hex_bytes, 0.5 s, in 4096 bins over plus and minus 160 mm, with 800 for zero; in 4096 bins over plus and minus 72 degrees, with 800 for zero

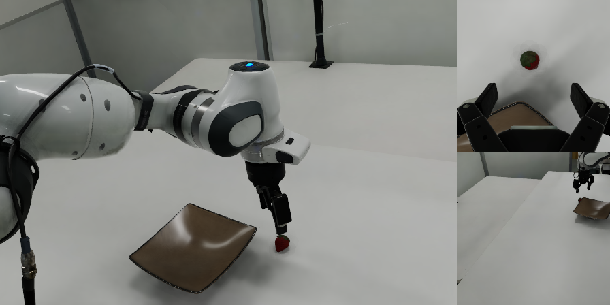R -15 650 745, 0 100 -2, 28 -2 -96, 90. Camera 739, -9 53 84, 99 17 0

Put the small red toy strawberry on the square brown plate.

80C8028607FF7FF725011
